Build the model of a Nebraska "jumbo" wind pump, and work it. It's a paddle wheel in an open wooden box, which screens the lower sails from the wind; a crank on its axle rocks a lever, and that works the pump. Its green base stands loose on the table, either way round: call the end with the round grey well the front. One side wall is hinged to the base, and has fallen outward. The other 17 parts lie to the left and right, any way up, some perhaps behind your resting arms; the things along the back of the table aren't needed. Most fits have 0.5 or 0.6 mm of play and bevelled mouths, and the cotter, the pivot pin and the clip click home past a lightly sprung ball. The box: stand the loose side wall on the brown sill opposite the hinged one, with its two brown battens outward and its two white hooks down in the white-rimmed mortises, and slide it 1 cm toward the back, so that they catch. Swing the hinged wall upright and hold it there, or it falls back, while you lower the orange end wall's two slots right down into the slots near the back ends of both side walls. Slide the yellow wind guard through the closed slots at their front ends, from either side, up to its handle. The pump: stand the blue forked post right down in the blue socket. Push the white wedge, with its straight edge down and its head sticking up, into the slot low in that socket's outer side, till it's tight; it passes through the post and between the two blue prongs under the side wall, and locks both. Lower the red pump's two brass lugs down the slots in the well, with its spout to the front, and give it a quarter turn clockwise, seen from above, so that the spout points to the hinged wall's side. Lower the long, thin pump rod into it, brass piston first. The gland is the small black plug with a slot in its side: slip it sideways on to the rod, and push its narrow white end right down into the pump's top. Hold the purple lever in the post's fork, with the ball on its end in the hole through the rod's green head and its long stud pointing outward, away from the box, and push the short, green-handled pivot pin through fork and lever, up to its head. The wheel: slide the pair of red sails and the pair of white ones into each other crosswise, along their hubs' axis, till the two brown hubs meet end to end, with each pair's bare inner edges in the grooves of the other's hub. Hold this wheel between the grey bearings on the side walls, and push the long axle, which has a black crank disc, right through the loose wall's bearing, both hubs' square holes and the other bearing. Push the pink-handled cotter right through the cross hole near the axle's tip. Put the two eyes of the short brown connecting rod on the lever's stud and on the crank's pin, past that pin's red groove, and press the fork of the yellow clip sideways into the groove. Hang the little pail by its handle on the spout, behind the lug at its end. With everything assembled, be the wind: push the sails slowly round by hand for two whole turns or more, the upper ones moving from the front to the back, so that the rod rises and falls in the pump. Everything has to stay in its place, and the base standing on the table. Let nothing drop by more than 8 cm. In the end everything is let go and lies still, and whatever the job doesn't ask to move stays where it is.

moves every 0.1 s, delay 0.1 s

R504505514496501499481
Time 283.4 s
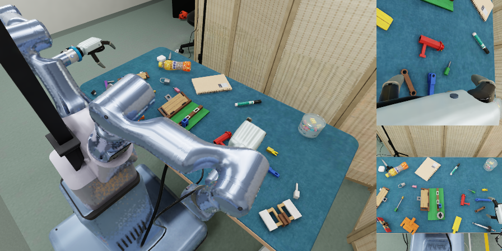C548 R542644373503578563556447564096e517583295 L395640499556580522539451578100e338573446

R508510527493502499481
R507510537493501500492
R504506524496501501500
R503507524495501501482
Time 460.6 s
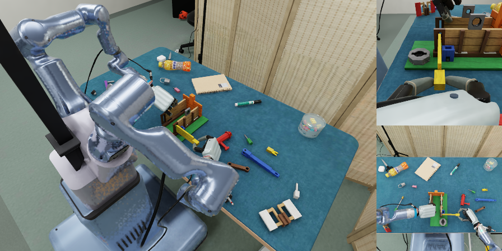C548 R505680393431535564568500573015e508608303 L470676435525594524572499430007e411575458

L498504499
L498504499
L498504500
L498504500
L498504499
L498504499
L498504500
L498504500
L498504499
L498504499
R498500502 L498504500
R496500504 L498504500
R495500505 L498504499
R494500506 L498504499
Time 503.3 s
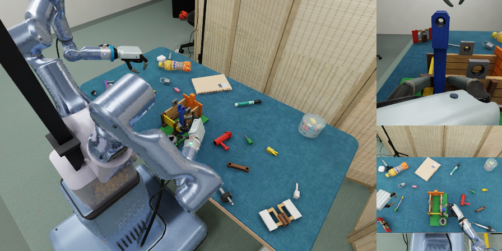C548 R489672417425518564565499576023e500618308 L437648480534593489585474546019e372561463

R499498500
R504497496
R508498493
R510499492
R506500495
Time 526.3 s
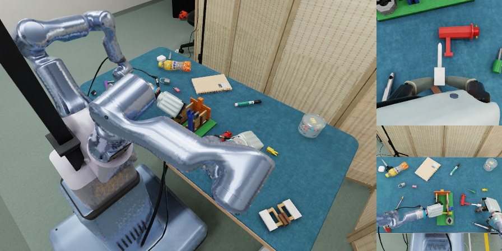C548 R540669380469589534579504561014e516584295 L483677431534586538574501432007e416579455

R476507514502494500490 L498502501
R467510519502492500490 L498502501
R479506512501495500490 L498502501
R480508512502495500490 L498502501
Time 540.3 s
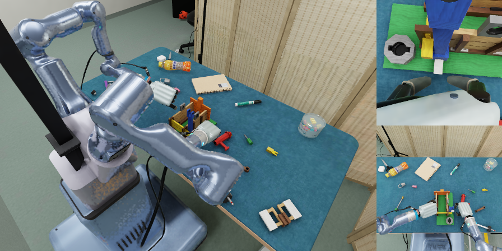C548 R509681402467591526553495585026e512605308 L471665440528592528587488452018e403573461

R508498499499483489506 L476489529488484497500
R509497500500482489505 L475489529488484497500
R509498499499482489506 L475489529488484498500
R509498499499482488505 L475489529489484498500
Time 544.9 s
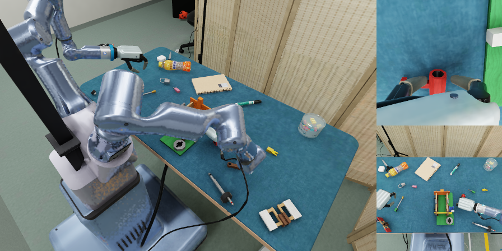C548 R526689402519597514439501580036e520596334 L437648480533594490585475546018e371560463

R500502499
hold
hold
hold
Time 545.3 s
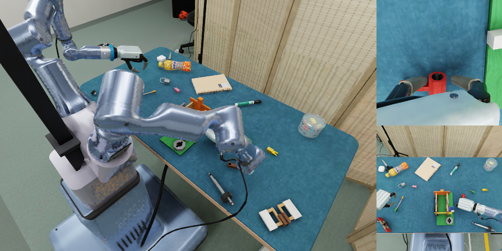C548 R526690402519597514439500580036e520597334 L437648480533594490585475546018e371560463

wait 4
R501500500500501500461
R501500500500500500461
R501499500500500500479
R500500500500500500479
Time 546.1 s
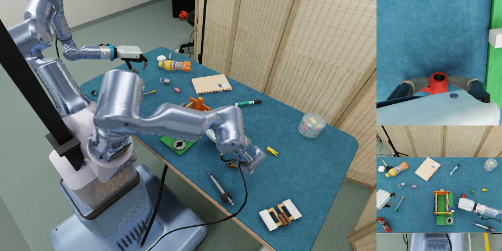C548 R526689402519597514440500580026e521596334 L437648480533594490585475546018e371560463

R498500500500500500479
R500485500
R501469500
R504475502
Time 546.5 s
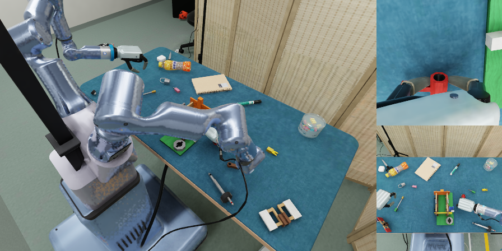C548 R526684401518597513440500580026e522592333 L437648480533594490585475546018e371560463

R503491502
hold
hold
hold
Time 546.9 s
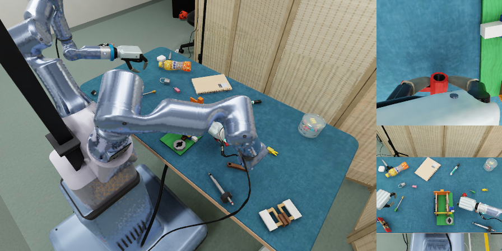C548 R526682402519597513440500580026e524588330 L437648480533594490585475546018e371560463

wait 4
Re499506486
Re497513473
R503501499e496513475
R503500500
R505502497
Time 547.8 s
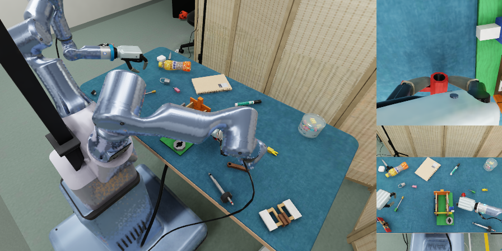C548 R525681403519597515438500578026e523590326 L437648480533594490585475546018e371560463

R506502496499503501490
R505502496499503501490
R503501498
hold
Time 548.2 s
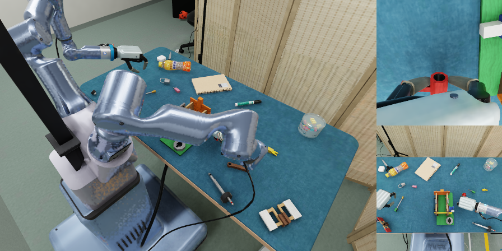C548 R526682402519597514440501580026e523591325 L437648480533594490585475546019e371560463

hold
hold
hold
R491487494500504506490
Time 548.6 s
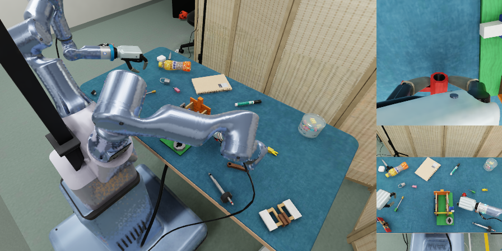C548 R525681402517598513441499580026e523589322 L437648480533594490585475546019e371560463

R481473488500507513490
R479471485501509515490
R481478484501511515490
R479484485500511516490
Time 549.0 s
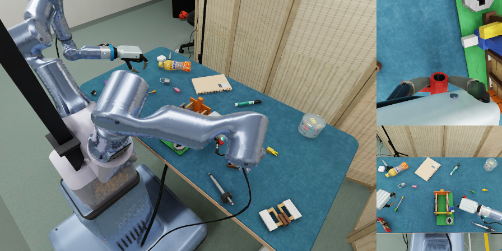C548 R517672397500599513451488586026e524585315 L437648480533594490585475546019e371560463

R480485486500510516490
R481486488501510516490
R481487489501511517490
R481487491501511517490
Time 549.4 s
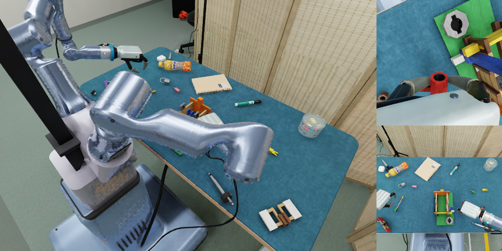C548 R509667392479597515468478592026e522583306 L437648480533594490585475546019e371560463

R482488492501510516490
R484490492501510516490
R485490493501510516490
R484490495501510517490
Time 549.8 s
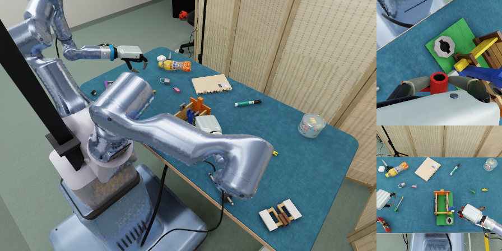C548 R501662389458588521490472595026e518584299 L437648480533594490585475546019e371560463

R484491496501510517490
R486492497501510517490
R486492498501510517490
R487492499501510517490
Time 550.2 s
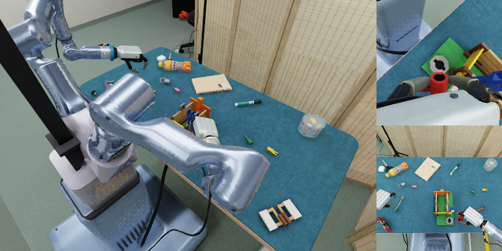C548 R496659388443577528507471595026e515586295 L437648480533594490585475546019e371560463

R488493500501510517490
R489495501501510517490
R489495502501510517490
R491496503500510517490
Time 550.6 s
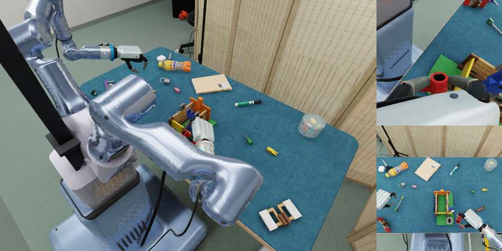C548 R492657388431562538527474592026e512590291 L437648480533594490585475546019e371560463

R492496504500510517490
R493497505500510516490
R493498506501510517490
R494499508501511517490
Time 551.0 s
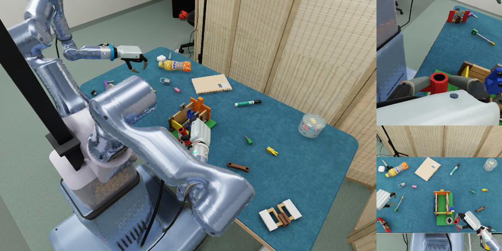C548 R489656390425544549546482587026e508594289 L437648480533594490585475546019e371560463

R495500509501510517490
R496502510501510517490
R498505510500510516490
R498510507500507512490
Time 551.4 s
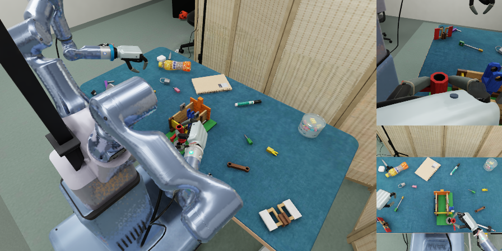C548 R487658394424524561561495579026e503601288 L437648480533594490585475546019e371560463

R499511505501504507490
R500511503500502503490
R500508503500501502490
R500507502500501502490
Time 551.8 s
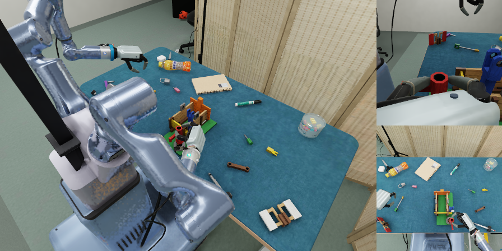C548 R487661395425520563564498577026e501605289 L437648480533594490585475546019e371560463

R500507502500501502490
R500507502501502502490
R501507502
R500504501
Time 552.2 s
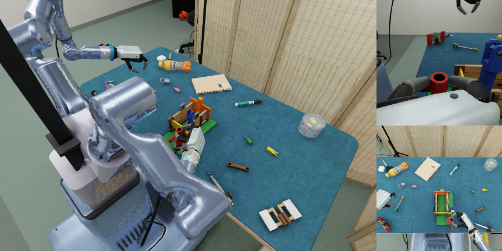C548 R487664396426518565566500575026e500607291 L437648480533594490585475546019e371560463

hold
hold
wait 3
R499502500500501500490
R498503500499502499490
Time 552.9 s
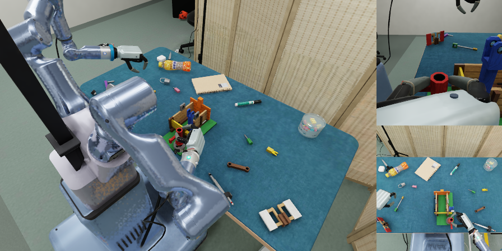C548 R487665396426518565566499575026e499608291 L437648480533594490585475546019e371560463

R498502500
R500500500
hold
hold
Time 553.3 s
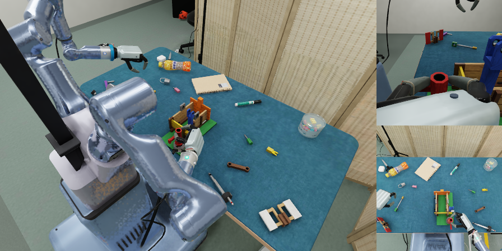C548 R487665396427519566567500574026e498609291 L437648480533594490585475546019e371560463

hold
hold
hold
R501501499
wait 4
R500503500
R500506500
R499508501
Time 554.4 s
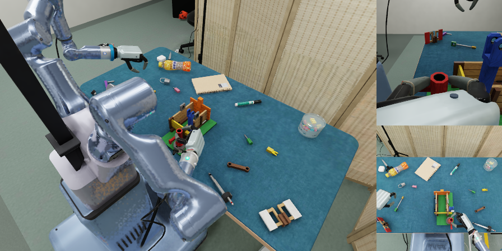C548 R487666396427519566567499574026e498609291 L437648480533594490585475546019e371560463

R498510500
R499508499
R499504499
R499502499
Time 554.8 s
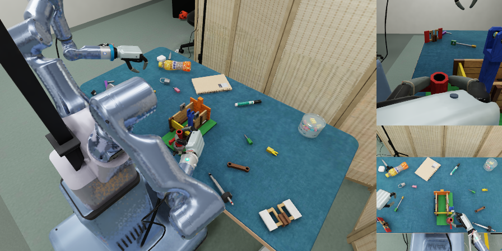C548 R487668396427519566567499574026e498610292 L437648480533594490585475546019e371560463

R499502499
R499502500
R499502500
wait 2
R500504500
R500507500
R499506500
R499503500
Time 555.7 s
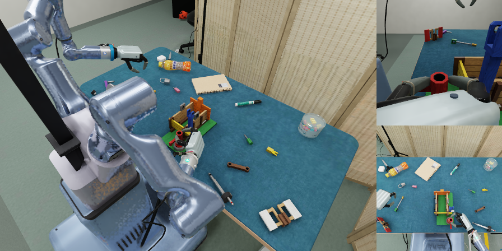C548 R487669396427519566567499574026e497611293 L437648480533594490585475546019e371560463

R500503499
R500503499
R500503499
R500503499
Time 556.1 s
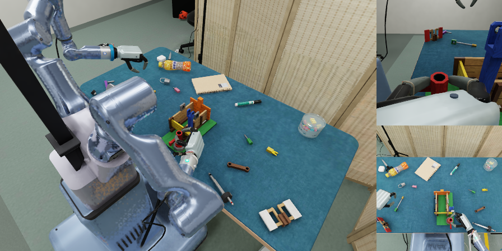C548 R487669396428519567568498574026e494613292 L437648480533594490585475546019e371560463

R500503499
R500503499
R500502499
R500502499
R500502500
R500502500
R500502499
R500502499
R499502500500506500490
R499501500500511500490
R499501499500514501490
R500501499500515501490
R500501499500516502490
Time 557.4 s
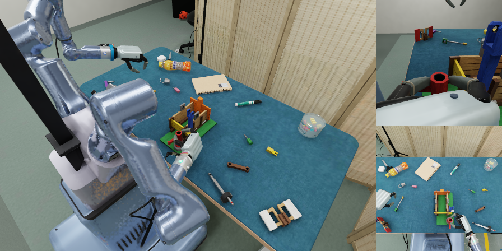C548 R486669396442519579580497560026e484616290 L437648480533594490585475546019e371560463

R500501499500517502490
R500501499500510501490
R500501500500504501490
hold
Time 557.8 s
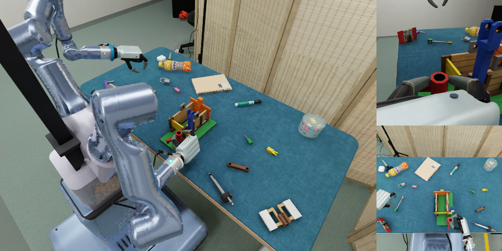C548 R486669396451519585586498550026e476619289 L437648480533594490585475546019e371560463

hold
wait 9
R500501499499500500518
R500501499499500500518
R500501499500500501515
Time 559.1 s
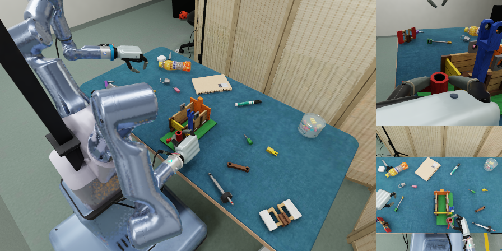C548 R486670396451519585587499550032e475619289 L437648480533594490585475546019e371560463

R502499500501500500505
hold
hold
hold
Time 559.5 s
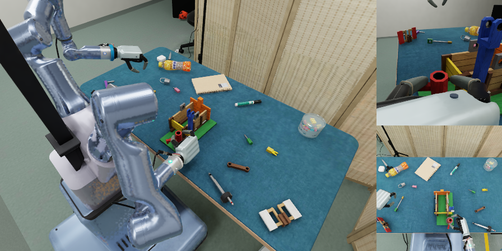C548 R486670395451519585586499550034e476618288 L437648480533594490585475546019e371560463

R504498495
R506497491
R506497490
R503496495
R503496496
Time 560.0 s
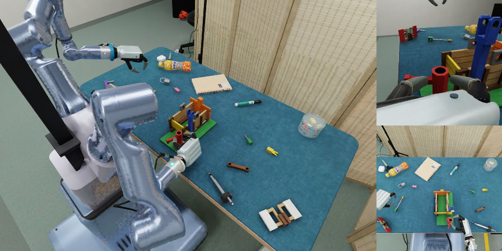C548 R488670392451520585586499550034e477617287 L437648480533594490585475546019e371560463

R503495496
R504495494
R504495494
R504496494
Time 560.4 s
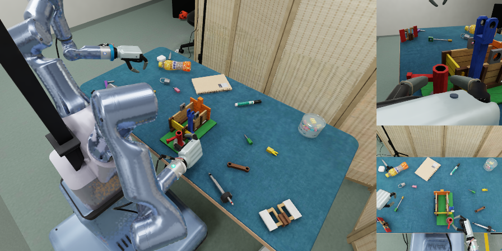C548 R489669390451520585586499550034e478616285 L437648480533594490585475546019e371560463

R502496497
R501497500
R500497501
R500497501
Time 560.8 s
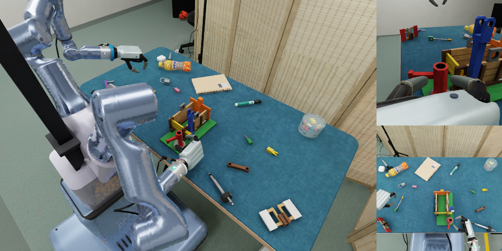C548 R490669389451520585586499550034e479615285 L437648480533594490585475546019e371560463

R500497501
R501497501
R500498501
R500498501
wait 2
